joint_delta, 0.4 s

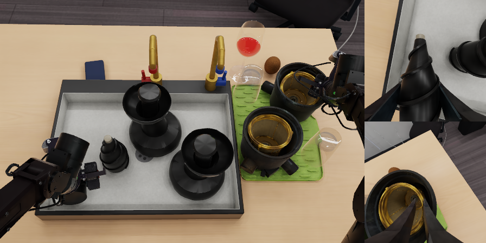R joints -11 112 88 -23 -1 15, 525 -400 118, 64 -10 -76, -36 -91 -18, 14. L joints -19 77 47 -42 -15 -29, 277 254 71, 34 15 -93, 23 -97 -7, 65. Camera -5 8 853, 50 -3 -87, -1 -100 3

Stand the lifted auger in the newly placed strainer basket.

R501411536376456496545 L420440639463481601459
